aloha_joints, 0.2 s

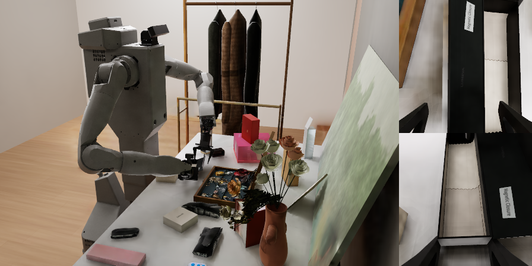R joints -9 -49 49 105 -8 -4 55, 332 -62 19, -17 79 -59, 98 21 0, 49. L joints 50 59 -94 -118 47 40 15, 345 80 47, -2 -49 -87, -96 -23 15, 73. Camera 946 -1665 888, -31 89 -34, 94 33 0
[0.873, 1.025, -1.639, -2.052, 0.817, 0.700, 0.258, 0.81, -0.150, -0.858, 0.853, 1.830, -0.147, -0.067, 0.954, 0.55]

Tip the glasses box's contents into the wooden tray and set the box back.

[0.860, 1.032, -1.639, -2.088, 0.822, 0.714, 0.225, 0.80, -0.150, -0.858, 0.853, 1.830, -0.147, -0.067, 0.954, 0.09]
